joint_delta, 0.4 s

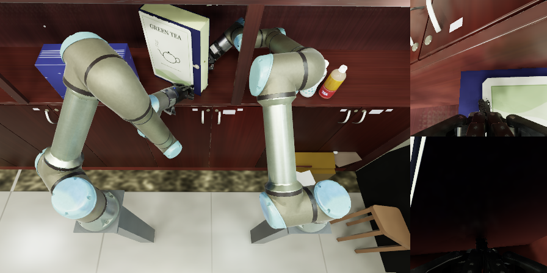R joints 98 -35 59 -98 -39 32, 694 47 52, -29 75 -60, 60 63 49, 0. L joints 42 -50 128 -230 -79 -6, 560 60 68, 73 -49 -48, 56 83 0, 0. Camera -181 1 947, 48 -1 -88, 0 -100 1

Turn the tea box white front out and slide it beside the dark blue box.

R517514482527519471499 L493497525474514494500
